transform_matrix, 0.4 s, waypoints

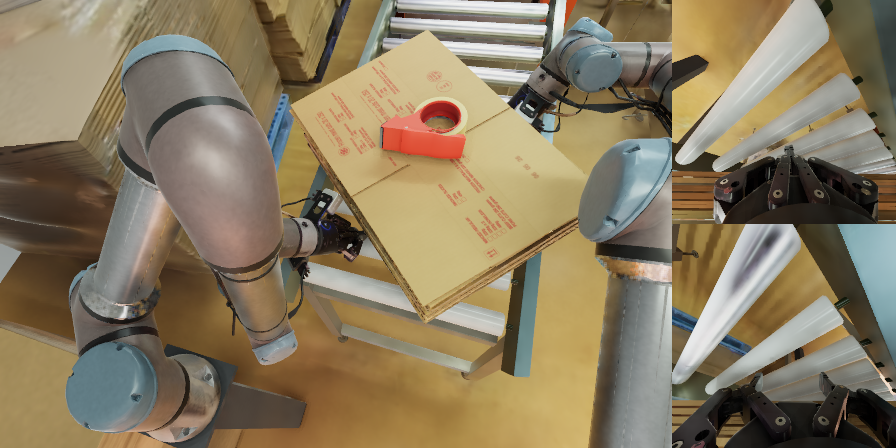R 706 -72 826, -44 47 -76, -71 -70 -2, 87. L 427 162 823, 50 -48 -72, 71 71 2, 0. Camera 70 -5 1616, 41 26 -87, 29 -95 -15
right matrix: 0.544 -0.714 -0.440 0.706 -0.538 -0.699 0.471 -0.072 -0.644 -0.020 -0.765 0.826; gripper: 0.087
left matrix: -0.503 0.708 0.496 0.427 0.522 0.706 -0.479 0.162 -0.689 0.018 -0.724 0.823; gripper: 0.000

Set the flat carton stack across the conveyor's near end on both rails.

right matrix: 0.587 -0.651 -0.481 0.696 -0.485 -0.759 0.435 -0.064 -0.648 -0.022 -0.761 0.826
left matrix: -0.539 0.648 0.537 0.402 0.470 0.761 -0.447 0.141 -0.699 0.012 -0.715 0.826
